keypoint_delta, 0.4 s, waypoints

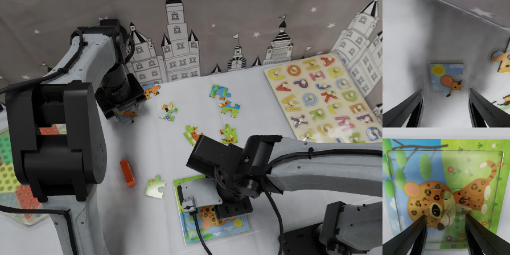R 61 661 146, -18 98 -4, -24 0 97, 49. L -165 656 369, 0 100 -2, 85 1 53, 56. Camera 684, 0 90 44, 100 0 0

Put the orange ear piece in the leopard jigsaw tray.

R502465513491501503516501516 L500514499501500499501500500
